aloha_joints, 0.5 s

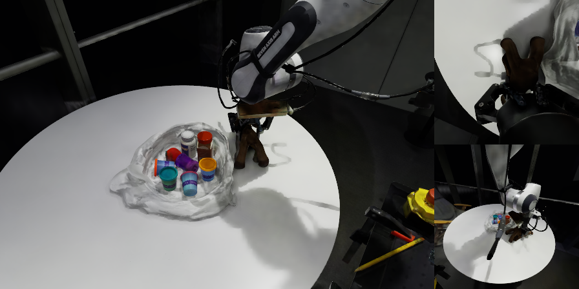R joints -11 42 -3 -104 3 148 28, 622 -155 35, -1 0 -100, 69 72 -1, 54. Camera 254 444 608, 49 -58 -65, -77 -64 0
[-0.195, 0.740, -0.050, -1.815, 0.047, 2.576, 0.485, 0.62]

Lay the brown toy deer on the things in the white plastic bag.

[-0.195, 0.655, -0.052, -1.834, 0.046, 2.512, 0.485, 0.16]
